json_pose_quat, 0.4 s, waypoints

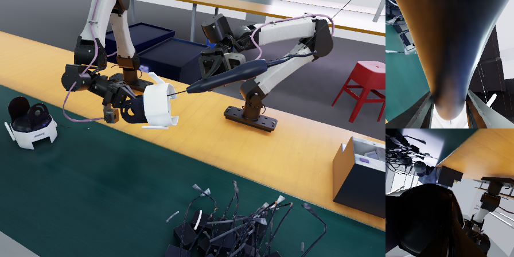R 313 -9 155, -17 94 -30, -91 -26 -32, 3. L 243 183 256, 96 14 -25, 28 -32 90, 35. Camera 881 421 580, -75 -32 -58, -44 90 7
{"right": {"position": [0.313, -0.009, 0.155], "rotation": [0.451, -0.696, 0.406, 0.384], "gripper": 0.003}, "left": {"position": [0.243, 0.183, 0.256], "rotation": [0.311, 0.617, 0.495, 0.527], "gripper": 0.035}}

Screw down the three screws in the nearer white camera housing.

{"right": {"position": [0.313, -0.009, 0.156], "rotation": [0.451, -0.696, 0.407, 0.384], "gripper": 0.000}, "left": {"position": [0.244, 0.183, 0.259], "rotation": [0.310, 0.612, 0.497, 0.531], "gripper": 0.000}}
